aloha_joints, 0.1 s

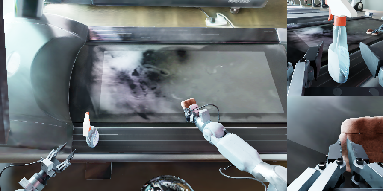R joints -11 37 -45 85 72 -16 9, 644 -219 22, 72 31 -62, 38 -92 -1, 9. L joints 108 -44 -62 -98 -56 -19 53, 368 378 188, 80 -60 -6, -60 -80 0, 54. Camera 50 56 1280, 48 -2 -88, -1 -100 2
[1.893, -0.766, -1.077, -1.710, -0.982, -0.324, 0.918, 0.59, -0.197, 0.650, -0.779, 1.476, 1.258, -0.277, 0.165, 0.10]

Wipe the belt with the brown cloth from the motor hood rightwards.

[1.893, -0.766, -1.077, -1.710, -0.982, -0.324, 0.918, 0.60, -0.225, 0.599, -0.749, 1.441, 1.255, -0.271, 0.124, 0.00]
